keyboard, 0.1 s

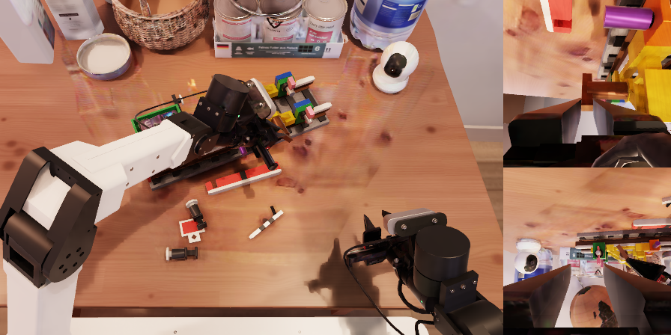R 230 654 230, -19 58 79, -97 0 -23, 32. L 73 691 418, 72 61 34, -44 1 90, 12. Camera 784, 3 90 44, 100 -3 0

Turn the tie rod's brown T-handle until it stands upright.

R> x1 L> d2 r1 k1 j3 x12
